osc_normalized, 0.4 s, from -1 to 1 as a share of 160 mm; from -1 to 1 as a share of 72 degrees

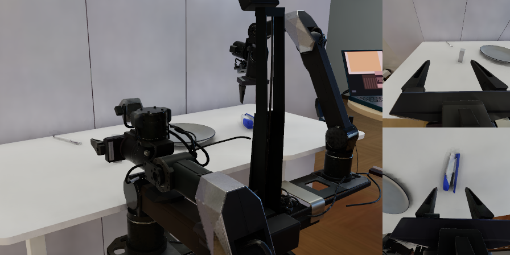R 359 -288 105, 18 -5 -98, -29 -96 0, 67. L 122 340 128, 100 4 -2, 4 -100 -2, 98. Camera -647 646 386, 80 -53 -28, -55 -83 0

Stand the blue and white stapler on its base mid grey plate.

[0.001, -0.003, -0.038, 0.002, 0.000, -0.001, -0.36, 0.000, 0.000, 0.000, 0.000, 0.000, 0.000, -1.00]
